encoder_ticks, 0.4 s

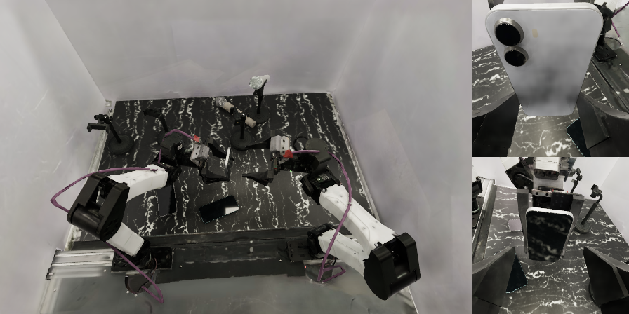R joints 21 55 35 25 -59 -10, 216 -69 285, 17 99 2, 96 -16 24, 90. L joints -28 91 44 41 75 14, 241 -6 202, -23 -97 -2, -96 23 -16, 71. Camera -173 -9 928, 53 -3 -85, -5 -100 0
2282,2672,2442,2328,1372,1939,90,1727,3080,2545,2519,2900,2207,71

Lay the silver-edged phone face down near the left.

2282,2678,2423,2320,1371,1944,90,1734,3064,2531,2534,2902,2197,31
